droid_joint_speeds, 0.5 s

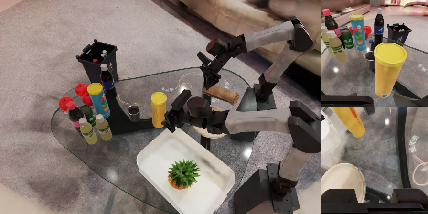R joints 3 82 56 -31 -22 -7, 321 -176 105, 50 39 -77, 35 -91 -24, 18. L joints -17 102 66 14 9 3, 489 78 141, 83 -41 -38, -44 -90 0, 73. Camera 440 590 869, 10 -61 -78, -99 -16 0

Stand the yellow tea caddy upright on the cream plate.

[-0.02, -0.12, 0.05, -0.08, 0.20, -0.06, 0.76, -0.02, 0.00, 0.01, -0.02, 0.05, 0.01, 0.01]
